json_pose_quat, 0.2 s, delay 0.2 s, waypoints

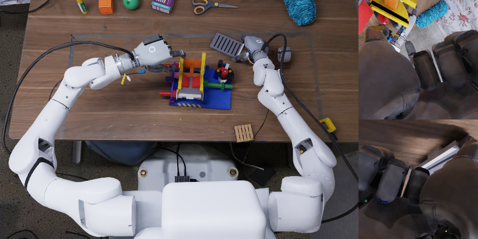R 666 -217 9, 13 23 -97, -88 47 -1, 76, tips -67 -126 231, -67 -217 231, -25 -142 130, -7 -151 124, 12 -154 121. L 514 47 236, 30 -49 -82, 53 -63 57, 36, tips -55 143 227, -55 188 228, -20 146 129, -1 148 123, 18 153 118. Camera -14 54 1279, 29 -1 -96, -2 -100 0
{"right": {"position": [0.666, -0.217, 0.009], "rotation": [0.114, -0.510, 0.850, 0.065], "gripper": 0.076, "thumb": [-0.067, -0.126, 0.231], "index": [-0.067, -0.217, 0.231], "middle": [-0.025, -0.142, 0.130], "ring": [-0.007, -0.151, 0.124], "little": [0.012, -0.154, 0.121]}, "left": {"position": [0.514, 0.047, 0.236], "rotation": [0.294, 0.900, 0.315, 0.064], "gripper": 0.036, "thumb": [-0.055, 0.143, 0.227], "index": [-0.055, 0.188, 0.228], "middle": [-0.020, 0.146, 0.129], "ring": [-0.001, 0.148, 0.123], "little": [0.018, 0.153, 0.118]}}

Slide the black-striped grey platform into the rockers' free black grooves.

{"right": {"position": [0.664, -0.218, 0.036], "rotation": [0.110, -0.509, 0.851, 0.066], "gripper": 0.033}, "left": {"rotation": [0.295, 0.899, 0.316, 0.064], "gripper": 0.038, "thumb": [-0.054, 0.144, 0.227], "index": [-0.055, 0.187, 0.228]}}
